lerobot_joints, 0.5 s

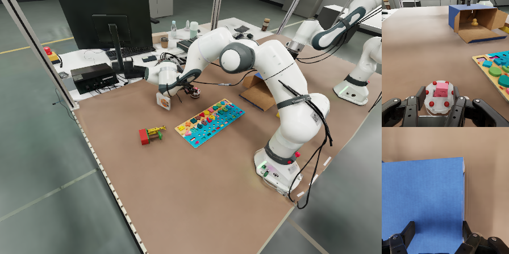R joints 43 11 5 -132 17 152 31, 366 -86 117, -1 22 -97, 4 -97 -22, 80. L joints 7 55 13 -77 -58 87 143, 633 494 66, -18 -85 -50, -98 21 0, 51. Camera -58 1153 752, 48 -46 -75, -63 -77 8
{"right_j1.pos": 43.5, "right_j2.pos": 10.7, "right_j3.pos": 5.1, "right_j4.pos": -131.7, "right_j5.pos": 16.7, "right_j6.pos": 152.0, "right_j7.pos": 31.2, "right_grip.pos": 91, "left_j1.pos": 7.2, "left_j2.pos": 54.9, "left_j3.pos": 12.6, "left_j4.pos": -77.4, "left_j5.pos": -58.4, "left_j6.pos": 87.0, "left_j7.pos": 142.6, "left_grip.pos": 58}

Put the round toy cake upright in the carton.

{"right_j1.pos": 43.5, "right_j2.pos": 11.4, "right_j3.pos": 5.2, "right_j4.pos": -131.6, "right_j5.pos": 17.0, "right_j6.pos": 152.4, "right_j7.pos": 31.0, "right_grip.pos": 91, "left_j1.pos": 5.9, "left_j2.pos": 41.3, "left_j3.pos": 12.8, "left_j4.pos": -101.4, "left_j5.pos": -71.8, "left_j6.pos": 102.4, "left_j7.pos": 142.9, "left_grip.pos": 86}
